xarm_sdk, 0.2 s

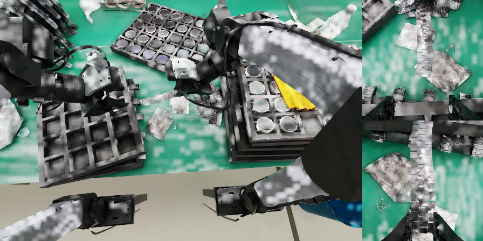R 317 -29 138, -3 65 -76, 97 21 14, 20. L 280 126 182, 24 -67 -70, -97 -22 -12, 47. Camera 51 -2 547, 38 -6 -92, -7 -100 3
right.set_servo_cartesian([317.0, -28.7, 138.2, 169.6, -39.5, 108.7])
right.set_gripper_position(181)
left.set_servo_cartesian([280.5, 126.2, 181.7, -170.0, -44.8, -84.5])
left.set_gripper_position(429)

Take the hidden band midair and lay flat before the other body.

right.set_servo_cartesian([311.2, -21.4, 152.0, 170.1, -43.9, 108.8])
right.set_gripper_position(137)
left.set_servo_cartesian([280.8, 125.9, 181.5, -169.8, -44.9, -84.6])
